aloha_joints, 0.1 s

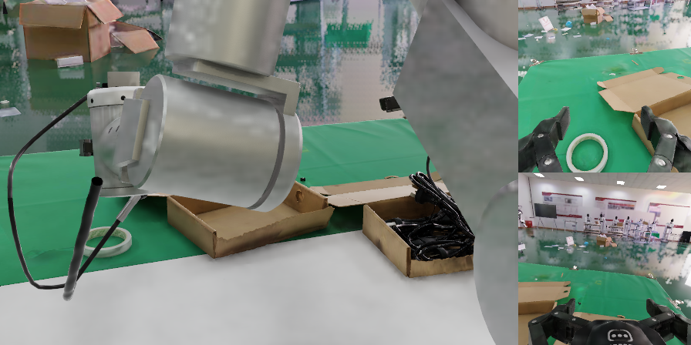R joints 5 30 -114 99 125 23 -11, 511 -245 227, 95 1 -32, 3 -100 7, 119. L joints -1 -17 83 -85 -105 14 3, 511 267 195, 94 -14 -33, -16 -99 -4, 81. Camera -631 437 596, 88 -31 -37, -33 -94 0
[-0.025, -0.303, 1.455, -1.483, -1.835, 0.247, 0.059, 0.68, 0.095, 0.517, -1.986, 1.720, 2.183, 0.401, -0.193, 1.00]

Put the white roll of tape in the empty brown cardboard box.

[-0.095, -0.385, 1.421, -1.358, -1.890, 0.405, 0.090, 0.42, 0.179, 0.554, -2.158, 1.844, 2.430, 0.616, -0.388, 1.00]
